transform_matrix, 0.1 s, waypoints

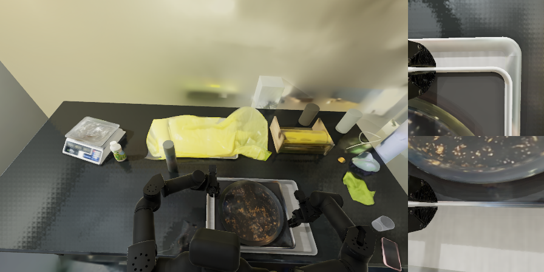R 334 -482 47, -9 10 -99, 6 -99 -10, 5. L 473 -7 50, 10 -10 -99, 6 -99 11, 5. Camera -42 39 1235, 65 4 -76, 9 -100 2
right matrix: 0.994 0.058 -0.089 0.334 0.067 -0.993 0.099 -0.482 -0.083 -0.105 -0.991 0.047; gripper: 0.005
left matrix: 0.994 0.059 0.095 0.473 0.069 -0.993 -0.100 -0.007 0.089 0.106 -0.990 0.050; gripper: 0.005

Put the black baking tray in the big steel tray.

right matrix: 0.995 0.047 -0.092 0.332 0.056 -0.994 0.099 -0.484 -0.087 -0.103 -0.991 0.045; gripper: 0.000
left matrix: 0.995 0.050 0.092 0.471 0.060 -0.993 -0.102 -0.009 0.086 0.107 -0.991 0.047; gripper: 0.000
